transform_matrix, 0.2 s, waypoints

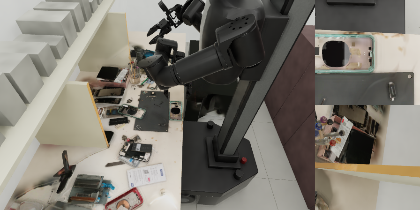R 376 -346 253, 78 20 -59, 25 -97 0, 92. L 177 -18 75, 0 18 -98, 100 0 0, 92. Camera 223 791 886, 5 -68 -73, -100 -8 0
right matrix: 0.574 0.252 0.779 0.376 0.147 -0.968 0.205 -0.346 0.806 -0.003 -0.592 0.253; gripper: 0.092
left matrix: -0.003 1.000 -0.004 0.177 0.984 0.003 0.177 -0.018 0.177 -0.003 -0.984 0.075; gripper: 0.092

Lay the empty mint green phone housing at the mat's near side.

done
